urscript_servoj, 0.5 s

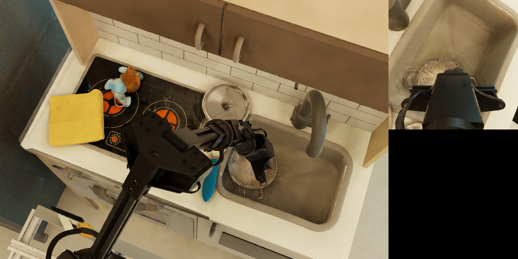R joints -20 37 21 -59 27 93, 316 -187 78, 9 -48 -88, -87 -46 17, 0. Camera 27 -156 989, 31 13 -94, 37 -93 0
servoj([-0.3468, 0.6458, 0.3602, -1.0372, 0.4758, 1.6270])
rq_move(255)

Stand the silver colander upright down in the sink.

servoj([-0.3142, 0.7873, 0.2794, -1.1256, 0.4919, 1.9343])
